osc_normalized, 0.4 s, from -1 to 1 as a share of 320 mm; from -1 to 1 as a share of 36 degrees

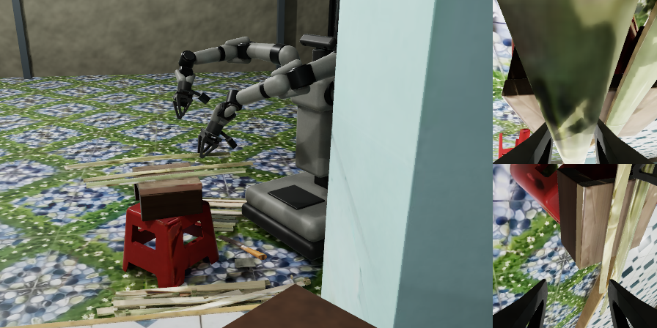R 445 -307 537, 38 38 -84, 17 87 47, 47. L 454 -124 423, 51 -6 -86, 24 97 7, 32. Camera 1286 1455 1032, -52 -78 -34, -84 55 0

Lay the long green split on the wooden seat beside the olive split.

[0.000, 0.000, 0.000, 0.000, 0.000, 0.000, -0.06, -0.194, -0.046, -0.075, 0.161, 0.066, 0.035, 1.00]
